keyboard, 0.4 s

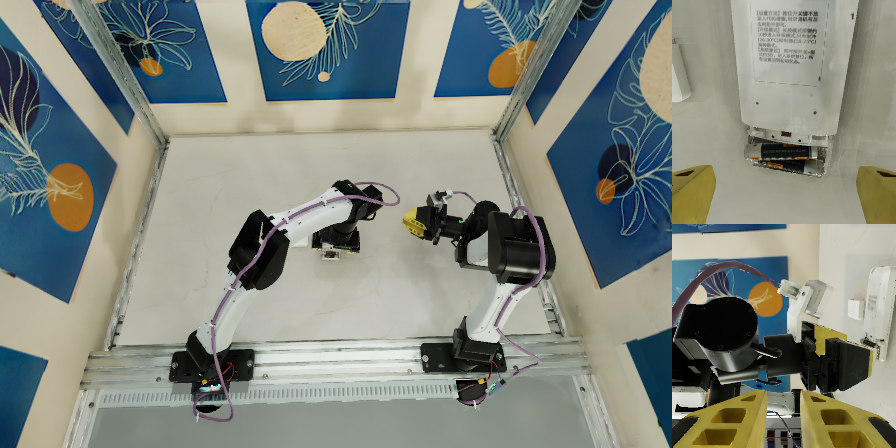R 177 810 499, -98 0 21, 0 100 -2, 16. L -15 913 470, -21 98 3, 98 21 -2, 71. Camera 956, -1 86 51, 100 1 0

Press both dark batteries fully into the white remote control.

R> x1 L> f8
